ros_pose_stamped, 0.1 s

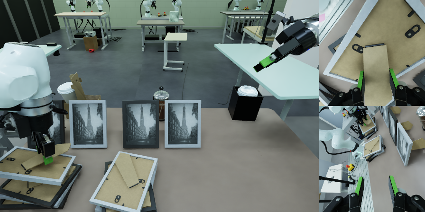R 504 -286 351, -23 84 -49, 76 -15 -63, 51. L 338 410 114, -14 11 -98, 68 73 -2, 48. Camera -68 47 565, 84 0 -54, 0 -100 0
right_pose: {position: {x: 0.5045, y: -0.2865, z: 0.3512}, orientation: {x: -0.750, y: -0.427, z: -0.123, w: 0.490}}
right_gripper: {position: 0.0509}
left_pose: {position: {x: 0.3381, y: 0.4098, z: 0.1135}, orientation: {x: -0.366, y: -0.926, z: -0.024, w: 0.084}}
left_gripper: {position: 0.0485}

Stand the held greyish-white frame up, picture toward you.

right_pose: {position: {x: 0.5045, y: -0.2867, z: 0.3513}, orientation: {x: -0.750, y: -0.427, z: -0.123, w: 0.490}}
right_gripper: {position: 0.0517}
left_pose: {position: {x: 0.3595, y: 0.3823, z: 0.1598}, orientation: {x: -0.389, y: -0.909, z: -0.052, w: 0.138}}
left_gripper: {position: 0.0080}
